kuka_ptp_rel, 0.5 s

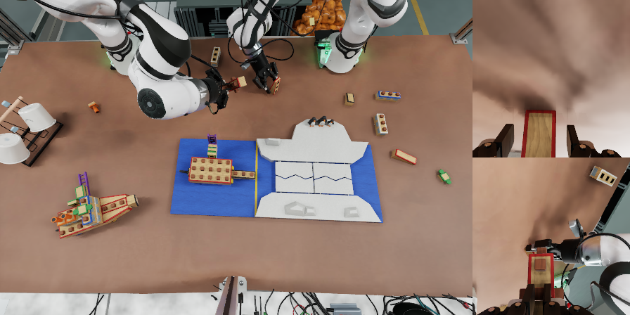R joints -6 28 52 -104 28 110 113, 331 -16 270, -61 43 -67, -79 -30 53, 13. L joints -73 25 -12 -133 43 115 13, 155 186 24, 48 52 -71, -74 67 -1, 57. Camera 826 30 936, -33 -2 -94, 0 100 -2

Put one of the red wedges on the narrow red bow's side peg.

R: PTP_REL {A1 0.04, A2 0.10, A3 -0.01, A4 0.13, A5 -0.01, A6 -0.06, A7 0.01}
R: GRIP(0.1)
L: PTP_REL {A1 -0.11, A2 -0.03, A3 0.13, A4 -0.01, A5 -0.07, A6 -0.04, A7 0.11}
L: GRIP(53.8)
